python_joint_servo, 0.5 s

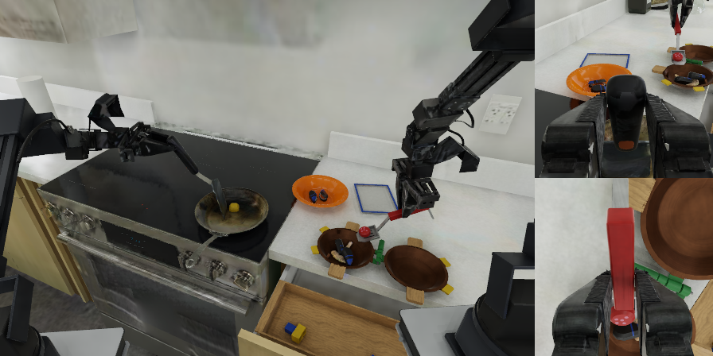R joints -5 19 28 -9 39 94, 365 -345 130, 3 -11 -99, -100 5 -4, 16. L joints 10 65 -43 -81 103 115, 547 201 232, -6 -100 -3, -100 6 0, 28. Camera -186 16 596, 84 -6 -54, -8 -100 0
right.servo_j([-0.089, 0.325, 0.495, -0.166, 0.676, 1.634])
right.gripper.move(0.016)
left.servo_j([0.178, 1.131, -0.750, -1.414, 1.802, 2.014])
left.gripper.move(0.028)

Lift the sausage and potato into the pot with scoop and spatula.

right.servo_j([0.011, 0.324, 0.497, -0.355, 0.731, 1.860])
right.gripper.move(0.000)
left.gripper.move(0.000)
